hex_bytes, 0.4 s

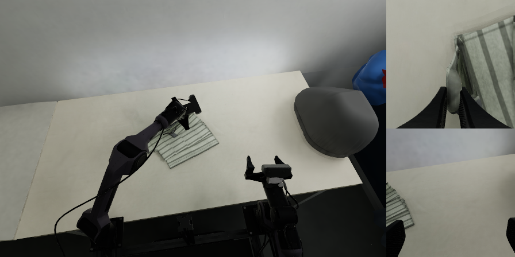R 249 770 319, -4 30 95, 100 7 2, 100. L -64 893 612, 7 86 50, 40 44 -81, 11. Camera 968, -1 86 51, 100 2 0

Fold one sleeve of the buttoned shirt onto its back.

8008008008008008000008027FB7F5800800800FFF
